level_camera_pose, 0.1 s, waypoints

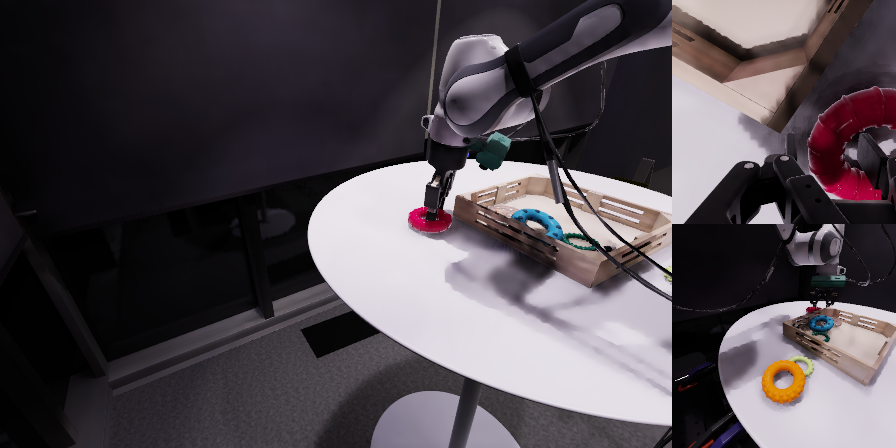R 212 333 660, -6 100 8, -54 3 -84, 50. Camera 351, -2 47 88, 100 3 0
R553583415494600508446503416050

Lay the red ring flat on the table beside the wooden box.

R553575414493600507446502416050
